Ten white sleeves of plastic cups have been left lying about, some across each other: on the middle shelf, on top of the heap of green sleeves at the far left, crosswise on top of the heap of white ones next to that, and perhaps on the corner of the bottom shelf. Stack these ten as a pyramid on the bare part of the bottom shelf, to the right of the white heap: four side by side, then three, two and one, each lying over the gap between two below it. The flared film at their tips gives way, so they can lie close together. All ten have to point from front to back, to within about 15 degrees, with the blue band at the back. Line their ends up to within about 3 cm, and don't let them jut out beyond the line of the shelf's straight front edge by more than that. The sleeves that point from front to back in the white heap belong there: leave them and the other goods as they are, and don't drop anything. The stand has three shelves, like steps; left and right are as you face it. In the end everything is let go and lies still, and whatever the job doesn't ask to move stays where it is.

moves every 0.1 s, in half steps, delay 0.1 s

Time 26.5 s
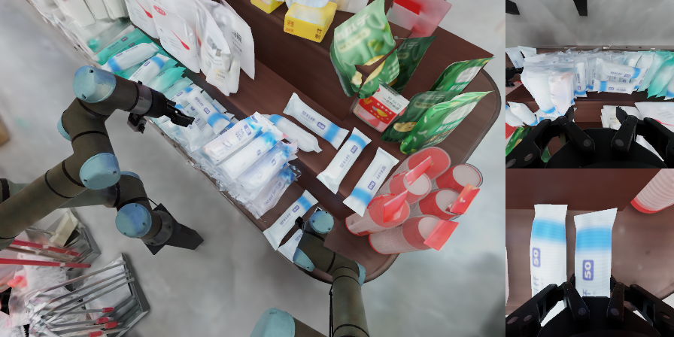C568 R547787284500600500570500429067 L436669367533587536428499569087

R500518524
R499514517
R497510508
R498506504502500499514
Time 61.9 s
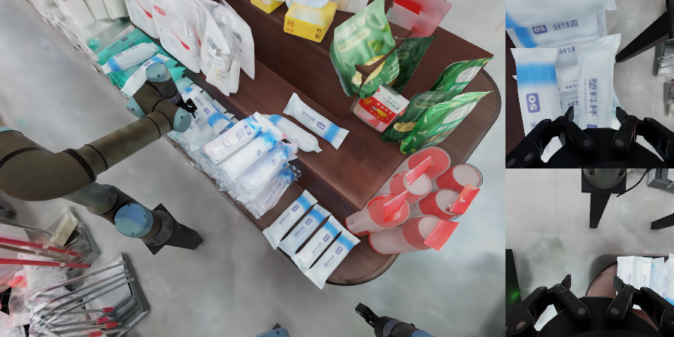C568 R587740206500600500429500571088 L411740403500600500418500442087

L499510498500498500460
L499506498500498500460
L499502498500500500460
L499502498500500500460
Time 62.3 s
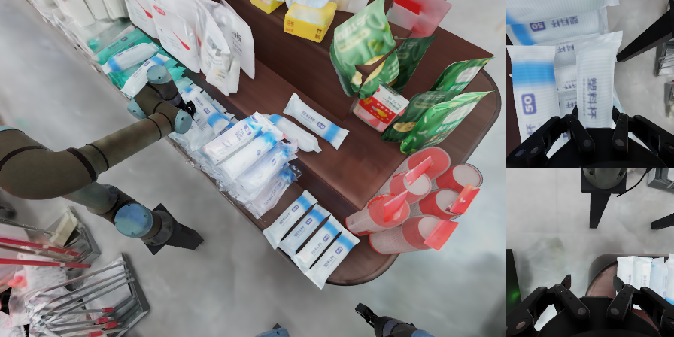C568 R587740206500600500429500571088 L411741403500600500419500441067

L499500498500500500460
L495490497498508501460
L489478496498514501490
L485470495500520500490
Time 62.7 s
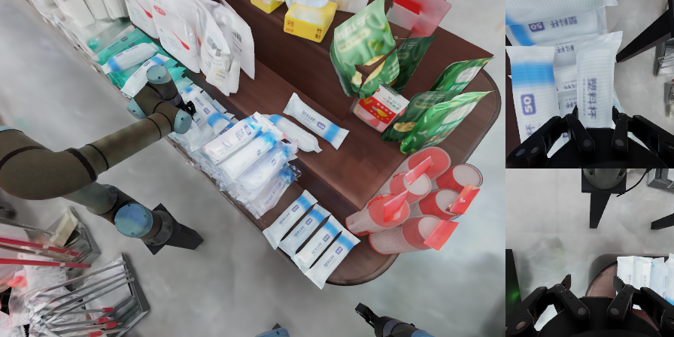C568 R587740206500600500429500571088 L410740403499600499417499445067

L485466497502518499490
L490476498502514499490
L492476499500512500490
L490476498500514500490
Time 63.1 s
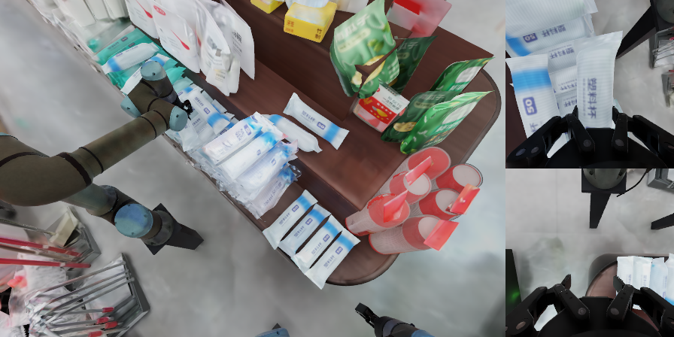C568 R587740206500600500429500571088 L408736402500600500412500453066

L486468496500518500490
L485468497502520499490
L490476498502514499490
L492476499500514500490
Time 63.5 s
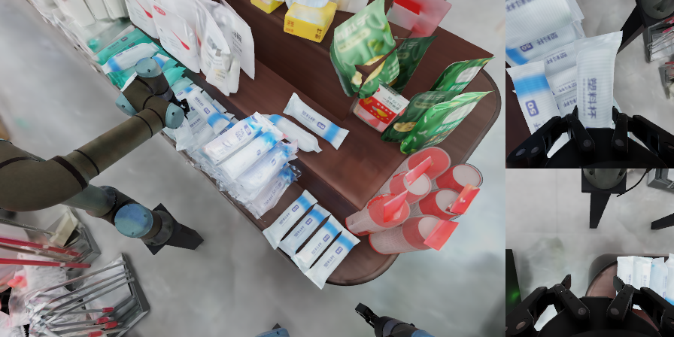C568 R587740206500600500429500571088 L405731402500600500407500463066

L490474498500514500490
L486468499500520500490
L485468497502518499490
L490476498500514500490
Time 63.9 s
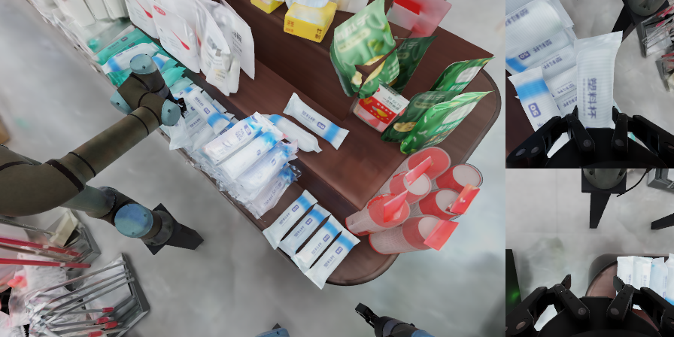C568 R587740206500600500429500571088 L403726401500600500404499473066

L496486498
hold
hold
hold
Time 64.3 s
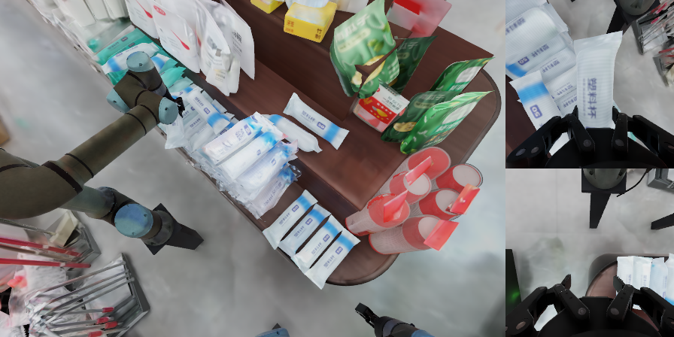C568 R587740206500600500429500571088 L402725401500600500403499475066

L511490498502502499490
L541466486500512500490
L581432465500526500490
L615396438500542500490
L635368408502554499490
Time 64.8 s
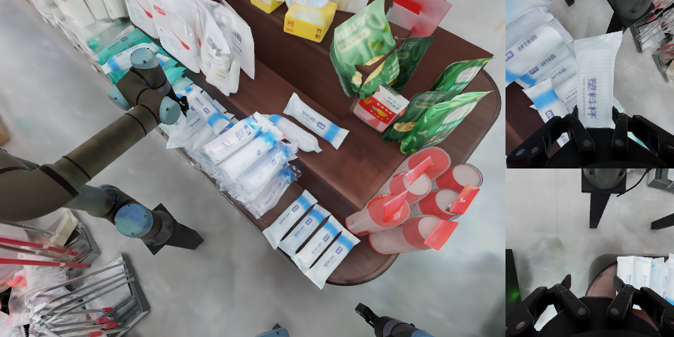C568 R587740206500600500429500571088 L414715396500600500401500488066

L639346376500562500490
L628332345500568500490
L600328322500572500490
L564330311500574500490
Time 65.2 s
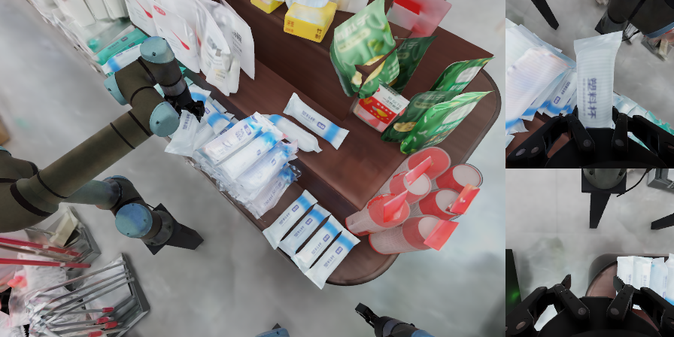C568 R587740206500600500429500571088 L437686370500600500404500529066

L527340311500572500490
L492358328500566500490
L468382351499560498490
L454406384500550500490
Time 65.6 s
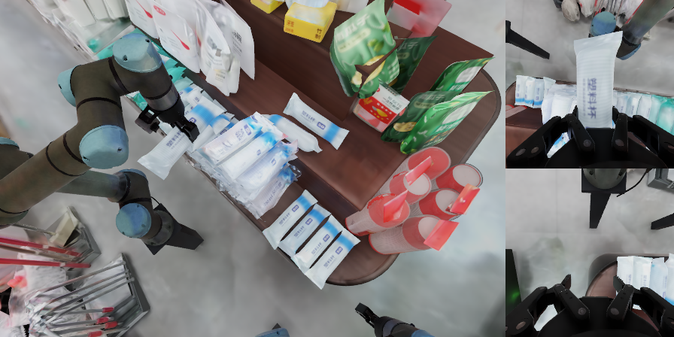C568 R587740206500600500429500571088 L438659338500600500425500566066

L455432417500540500490
L467458452500524500490
L483482480500512500490
L495496494
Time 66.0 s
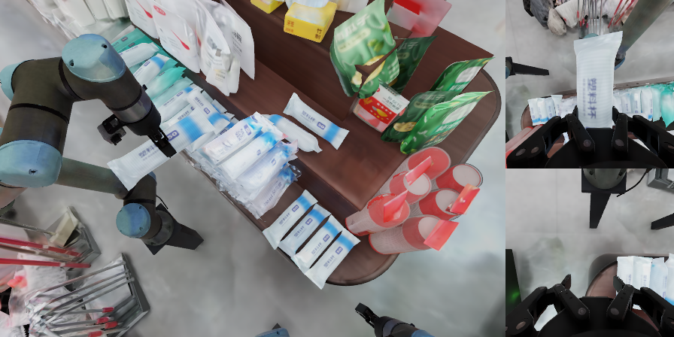C568 R587740206500600500429500571088 L432650327500600500438500578066

hold
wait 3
L511504501
L543514500
L589532500500498500490
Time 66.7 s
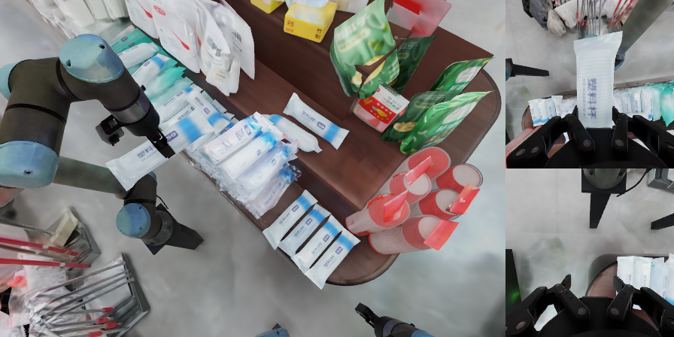C568 R587740206500600500429500571088 L434651327500600500438500579066

L636554496
L674578491500496500490
L700602481500496500490
L717628470500494500490
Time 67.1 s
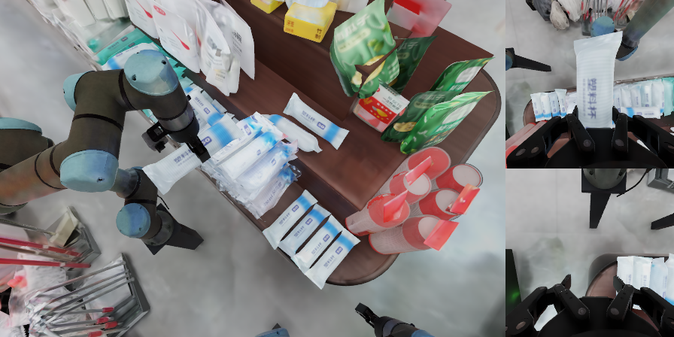C568 R587740206500600500429500571088 L462663326500600500437500577066

L722656458498494501490
L718682445498494501490
L704702431498494501490
L683718422500494500490
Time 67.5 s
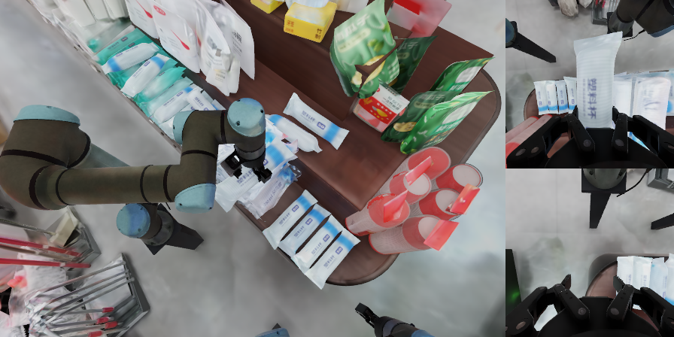C568 R587740206500600500429500571088 L502693317500600500434500575066

L657724416
L627726415501494502490
L600720417
L572704425501494502490
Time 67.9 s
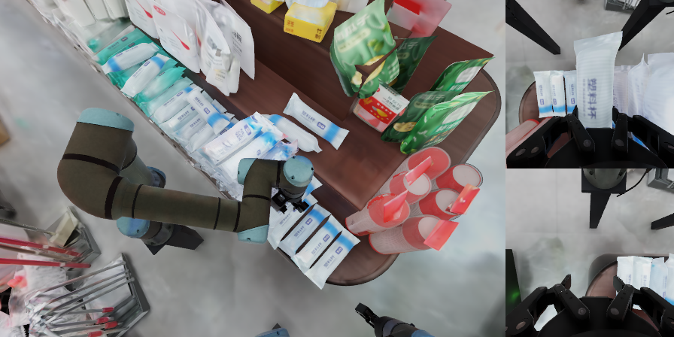C568 R587740206500600500429500571088 L527733302500600500431500573066

L551682433
L531648444500496500490
L517614459
L508570475
